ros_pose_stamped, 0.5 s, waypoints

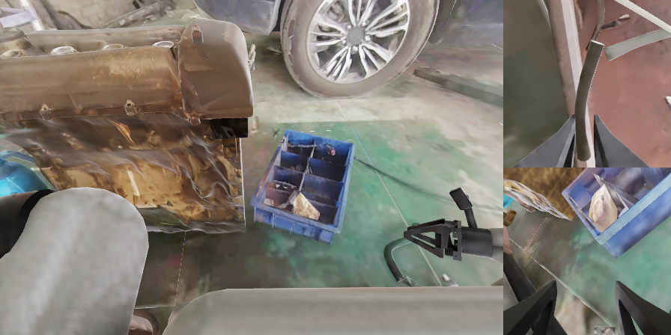R 363 -311 218, 45 77 -45, 54 -64 -55, 49. L 260 507 142, -12 -16 -98, -94 35 6, 15. Base. Camera 62 57 745, 71 1 -71, 0 -100 -2
right_pose: {position: {x: 0.3632, y: -0.3113, z: 0.2181}, orientation: {x: -0.837, y: -0.161, z: -0.344, w: 0.393}}
right_gripper: {position: 0.0490}
left_pose: {position: {x: 0.2598, y: 0.5068, z: 0.1420}, orientation: {x: 0.570, y: -0.816, z: 0.031, w: 0.097}}
left_gripper: {position: 0.0147}
base: {forward: 0.0000, left: 0.0000, turn_left: 0.000}

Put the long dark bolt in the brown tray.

right_pose: {position: {x: 0.3634, y: -0.3115, z: 0.2183}, orientation: {x: -0.838, y: -0.160, z: -0.344, w: 0.392}}
right_gripper: {position: 0.0502}
left_pose: {position: {x: 0.2376, y: 0.5773, z: 0.1300}, orientation: {x: 0.701, y: -0.712, z: 0.007, w: 0.042}}
left_gripper: {position: 0.0000}
base: {forward: -0.0004, left: 0.0000, turn_left: 0.000}
